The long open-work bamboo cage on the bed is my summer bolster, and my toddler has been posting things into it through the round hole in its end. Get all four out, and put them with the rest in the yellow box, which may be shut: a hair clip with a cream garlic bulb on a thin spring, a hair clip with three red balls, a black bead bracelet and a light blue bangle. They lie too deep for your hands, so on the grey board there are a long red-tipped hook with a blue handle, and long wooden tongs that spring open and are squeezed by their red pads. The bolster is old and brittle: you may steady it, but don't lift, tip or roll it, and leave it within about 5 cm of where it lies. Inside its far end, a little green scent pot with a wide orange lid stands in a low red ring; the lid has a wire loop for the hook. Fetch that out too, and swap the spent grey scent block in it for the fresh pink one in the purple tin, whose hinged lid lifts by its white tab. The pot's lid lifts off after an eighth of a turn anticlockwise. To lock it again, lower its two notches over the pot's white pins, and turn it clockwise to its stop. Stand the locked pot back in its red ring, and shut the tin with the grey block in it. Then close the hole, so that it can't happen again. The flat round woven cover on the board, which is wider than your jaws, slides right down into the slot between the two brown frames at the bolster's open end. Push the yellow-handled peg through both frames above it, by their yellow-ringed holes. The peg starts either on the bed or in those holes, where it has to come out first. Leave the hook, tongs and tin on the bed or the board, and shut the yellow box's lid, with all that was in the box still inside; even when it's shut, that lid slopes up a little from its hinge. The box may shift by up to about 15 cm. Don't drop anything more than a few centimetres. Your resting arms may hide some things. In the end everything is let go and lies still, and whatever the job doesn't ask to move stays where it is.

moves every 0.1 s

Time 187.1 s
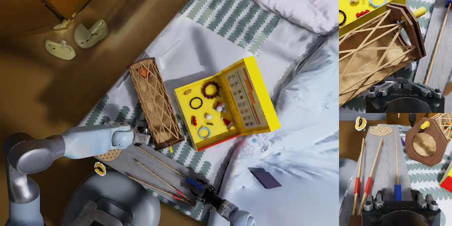C587 R526844182435562544555499583057e544757074 L468839239523597496477501403000e391699234

R501498501
R501498501
R501498501
R501498501
R501498501
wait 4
R505495505499503500500 L500507500
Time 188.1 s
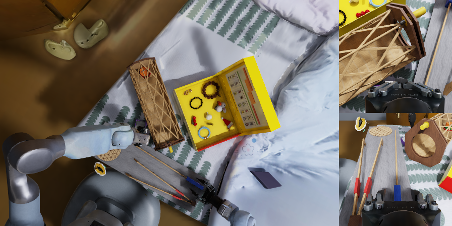C587 R526843182436562544556499583057e544757073 L468839239523597496477501403000e391699234

R510491509499506500500 L500513500
R517484517500511500494 L498520501
R521481520499514500494 L497522501
R520482519499512499495 L497521501
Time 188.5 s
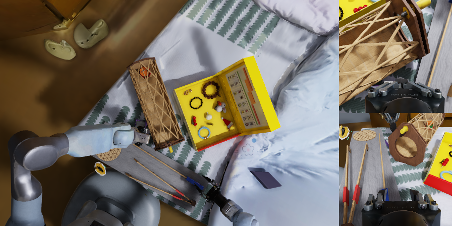C587 R532838188442563551567501574053e544755072 L468845239523597496477501403000e393703235

R520482519500512499494 L493513501e494512507
R521481520499514500495 L489506503e488507506
R520481519499513500500 L488503502
R520480520500513500494 L487502501
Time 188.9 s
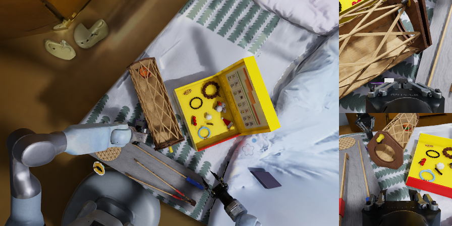C587 R542830197454564561581502559047e544752071 L464848240523597496477501403000e389706237

R521481520499514500494 L483501503
R520482519499513499500 L483500504
R519481520500513499494 L484502503
R521480520499513500495 L484505503
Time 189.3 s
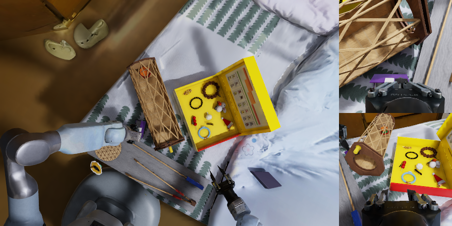C587 R551823204467566568591503541040e544750071 L458849242523597496477502403000e385705238

R520481519499512500500 L484506503
R520479521500513499494 L486509502
R520480521499514499495 L487512501
R518480520500512500500 L488513501
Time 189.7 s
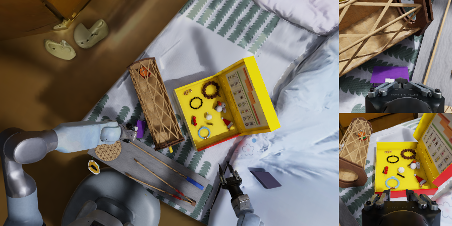C587 R560815212481567572597503523035e544751073 L453852243523597496477502403000e383706238

R518480521500512500494 L490513501
R521481521499514500494 L494512501
R518480521500513500500 L495511501
R519480520500513500494 L497509501
